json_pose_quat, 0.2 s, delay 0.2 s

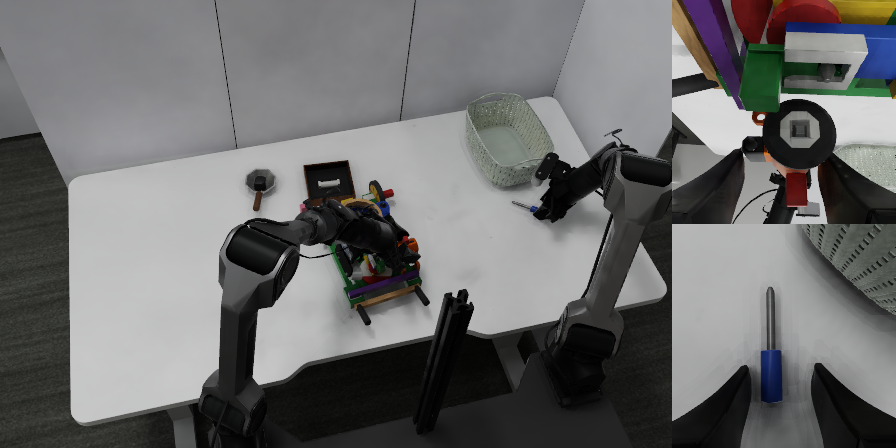R 366 -407 20, 28 29 -92, 74 -67 1, 40. L 272 -65 106, 6 -72 -69, 99 13 -5, 48. Camera -433 230 1231, 57 -12 -81, -21 -98 0
{"right": {"position": [0.366, -0.407, 0.020], "rotation": [0.077, -0.894, -0.398, -0.191], "gripper": 0.040}, "left": {"position": [0.272, -0.065, 0.106], "rotation": [0.279, 0.599, 0.698, -0.275], "gripper": 0.048}}

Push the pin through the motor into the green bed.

{"right": {"position": [0.364, -0.401, 0.017], "rotation": [0.082, -0.893, -0.399, -0.191], "gripper": 0.033}, "left": {"gripper": 0.004}}
